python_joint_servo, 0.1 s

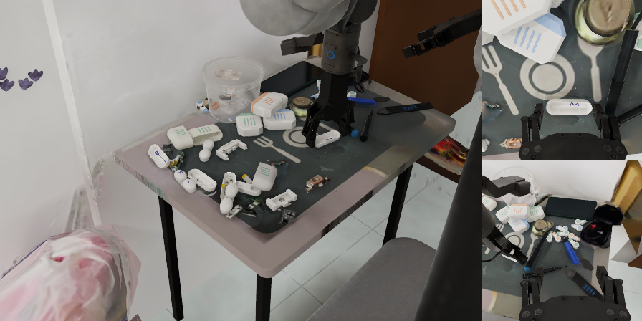R joints -59 15 2 -128 9 15 3, 254 -219 162, 79 14 -59, 16 -99 -2, 72. L joints -45 1 90 -62 -125 34 67, 317 -54 17, 0 3 -100, -27 -96 -3, 69. Camera -119 650 579, 54 -58 -61, -73 -68 0
right.servo_j([-1.025, 0.256, 0.034, -2.232, 0.159, 0.255, 0.047])
right.gripper.move(0.072)
left.servo_j([-0.794, 0.018, 1.568, -1.082, -2.185, 0.585, 1.166])
left.gripper.move(0.069)

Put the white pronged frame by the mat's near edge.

left.servo_j([-0.807, 0.017, 1.582, -1.080, -2.190, 0.578, 1.161])
left.gripper.move(0.072)
